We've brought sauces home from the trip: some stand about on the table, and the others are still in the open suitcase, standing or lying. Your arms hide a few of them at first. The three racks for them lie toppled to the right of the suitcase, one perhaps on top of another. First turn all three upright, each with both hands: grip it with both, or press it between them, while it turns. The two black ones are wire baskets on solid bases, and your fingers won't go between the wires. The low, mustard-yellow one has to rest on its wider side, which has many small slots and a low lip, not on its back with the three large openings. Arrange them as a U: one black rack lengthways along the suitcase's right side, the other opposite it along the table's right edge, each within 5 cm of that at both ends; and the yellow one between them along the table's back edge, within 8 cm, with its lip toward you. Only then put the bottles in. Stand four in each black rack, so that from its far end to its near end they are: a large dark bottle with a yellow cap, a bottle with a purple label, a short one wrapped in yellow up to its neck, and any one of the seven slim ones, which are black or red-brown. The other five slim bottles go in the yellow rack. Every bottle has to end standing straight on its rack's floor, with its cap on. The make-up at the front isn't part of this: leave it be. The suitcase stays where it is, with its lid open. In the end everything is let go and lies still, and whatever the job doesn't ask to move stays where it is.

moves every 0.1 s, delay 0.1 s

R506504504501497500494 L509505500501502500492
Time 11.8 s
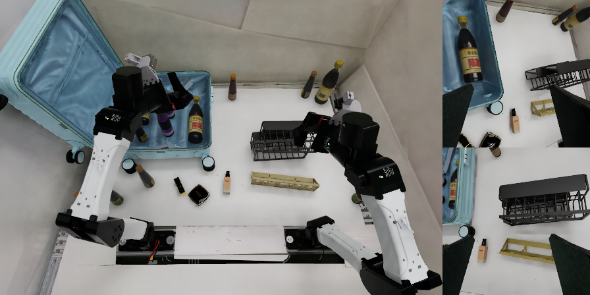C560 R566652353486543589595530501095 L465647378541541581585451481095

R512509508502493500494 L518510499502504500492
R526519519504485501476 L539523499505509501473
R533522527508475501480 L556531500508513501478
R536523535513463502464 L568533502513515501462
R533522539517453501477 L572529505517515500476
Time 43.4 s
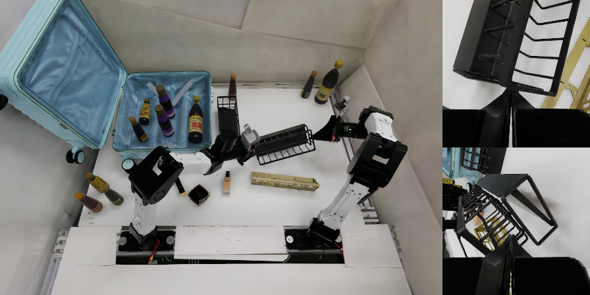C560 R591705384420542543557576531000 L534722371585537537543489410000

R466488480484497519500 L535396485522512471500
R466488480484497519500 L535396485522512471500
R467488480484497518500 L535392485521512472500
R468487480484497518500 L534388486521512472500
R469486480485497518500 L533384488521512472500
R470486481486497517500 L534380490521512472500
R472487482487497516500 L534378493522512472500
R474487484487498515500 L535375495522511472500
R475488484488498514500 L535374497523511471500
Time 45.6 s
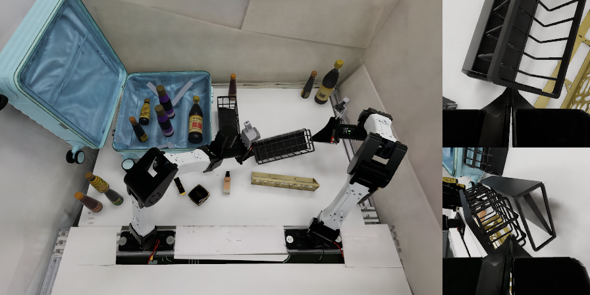C560 R590706382419541543555578530000 L532720369583542536544487411000

R480531498490497507500 L523460507520508477500
R482532504490497506500 L522473511517507481500
R479526506488497507500 L521477510514508483500
R476519508487497509500 L520480507512508486500
R475513510488497509500 L520480505511510487500
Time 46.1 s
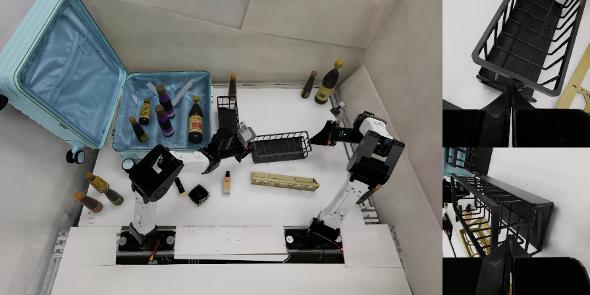C560 R591716385421543543558575532000 L532722376585532541546491412000

R475508513489497510500 L522478505510511488500
R474510512490497510500 L522481508509511489500
R473513510489497511500 L521485509508511491500
R475514503489497510500 L519486503507510492500
R476514499489496509500 L517486496506510493500
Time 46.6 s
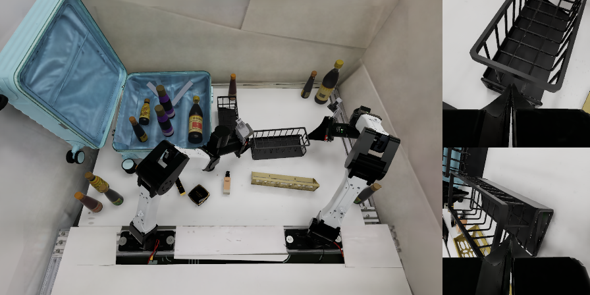C560 R591717393421543544559575532000 L532724384586527544547493412000

R479514496490496507500 L516487490505510495500
R481515496491496506500 L513488490504509496500
R484515496491497505500 L511490492503508496500
R487516496492497504500 L509493493503507497500
R490517498493498502500 L506496495502505498500
R493518499494498501500 L502499497502504499500
R503515499494498501500 L491494497502504499500
R513511499494498501500 L480490496502504499500
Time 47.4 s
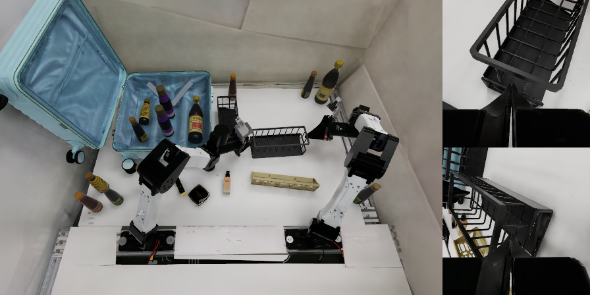C560 R591718394421543544558575531000 L531724385586526544547493412000

R516501499493498497514 L476479486501507503514
R517492498494498492508 L472466478501508507507
R508472495493498480519 L476438464502511513514
R501458493492499470509 L480423451501514518505
R495449492491499461524 L480423440498516524517
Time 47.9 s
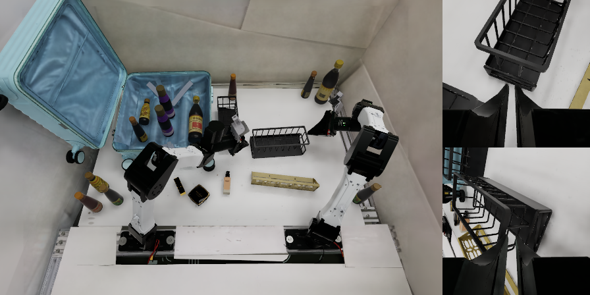C560 R593713395423549540562573529015 L525715380586533539543495410011

R489443493491499456516 L480429436496517529511
R490465494490501454513 L479448433493517532516
R497495491487504454500 L473468434490515536509
R503527490484506453500 L476499441489513537509
R508542494485507451500 L481519448490512537500
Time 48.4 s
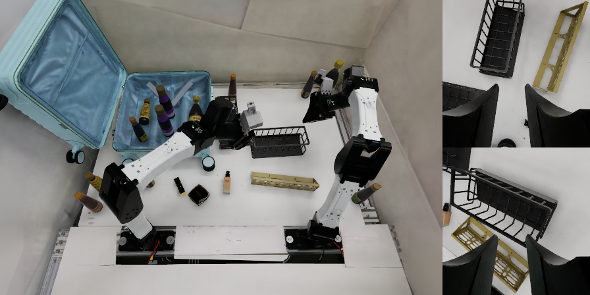C560 R582694395451580535586539533036 L524680362582552525525507403033

R513538498490507457500 L496556457490513540500
R517533501494507463500 L507582464490514543500
R523520505498507473500 L515593469491516543500
R524511508501507481500 L518589473493516541500
R523507508501506487500 L511566479496514533500
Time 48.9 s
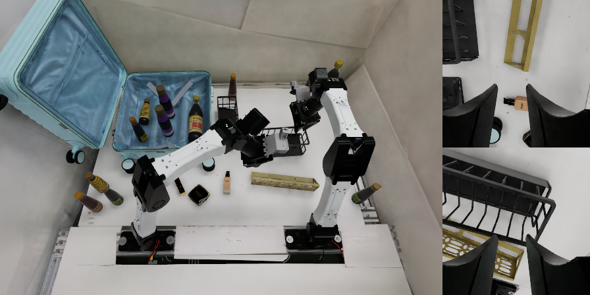C560 R578704392485596524595508531036 L532699348554584505505503400036

R519506507501505491500 L505546485498511526500
R517506505501504492500 L492521490499507517500
R516506506501503493500 L488505495500504510500
R513506505500502494500 L484498498499502506500
R509505503500502496500 L487497499499501504500
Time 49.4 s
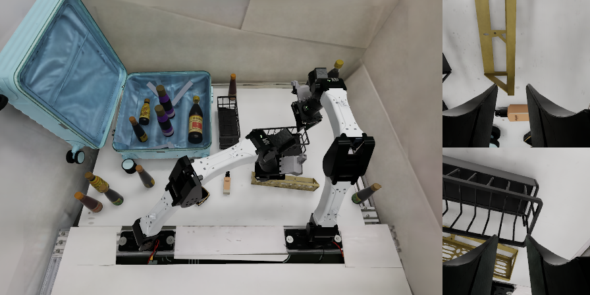C560 R581704393491596526596501528036 L538715342532595498493500400036

R506504502499501497500 L490496499499501503500
R504504501 L491496500
R502504500 L492495500
R501504500 L494497501
R500504500 L496497502
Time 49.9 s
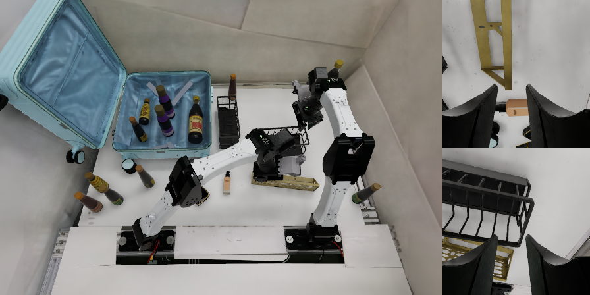C560 R583705394495596527596497527036 L536715342529596497492499400036

L498497501
L500497501
L501497500
L501497499
L501497499
L501497499
L501497499
L501497500
L501497500
L501497499
L501497500
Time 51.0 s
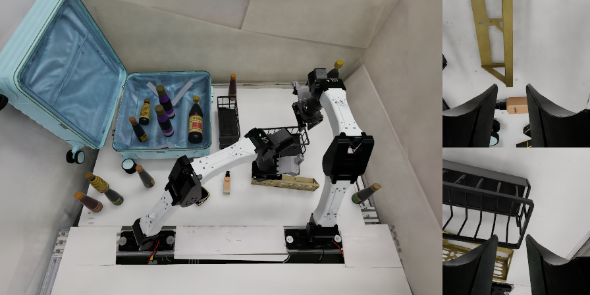C560 R583706394495597525596498527036 L535715342529596496492499400036

L501498500
hold
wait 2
R504501498500505500500
R508504496500509500500
R513506494500515501500
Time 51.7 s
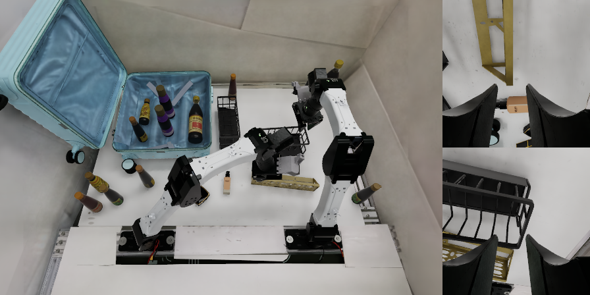C560 R584706394495597525597498526036 L535714342529596497492499400036

R516508492500518500500
R514510495502517500500
R510510499504514499500
R505512502505509499500
R503513506506505499500
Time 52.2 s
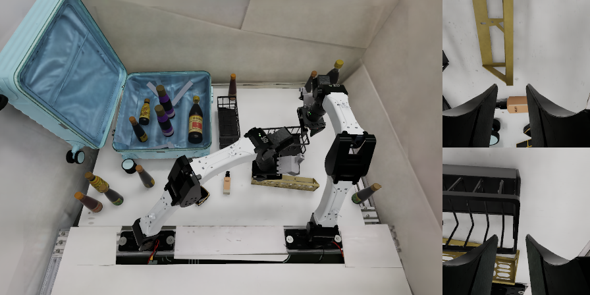C560 R588713390498598521600500510036 L535714342529596497492499400036

R503512507506503499500
R503511508506502499500
R503505507506502499500
R503500505505502499500
R502497504504502499500
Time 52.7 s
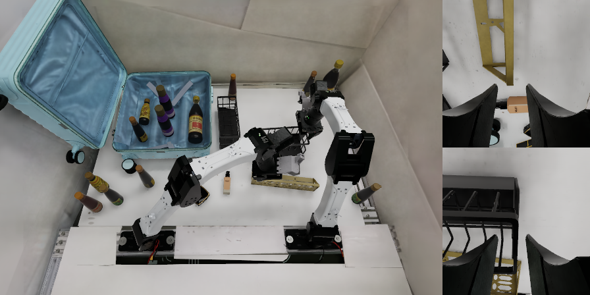C560 R588719391499597523600500508036 L535714343529596497492499400036

R503496502504502499500
R502496501503502499500
R502496501503502499500
R502495500502502499464
R502494500502501499464
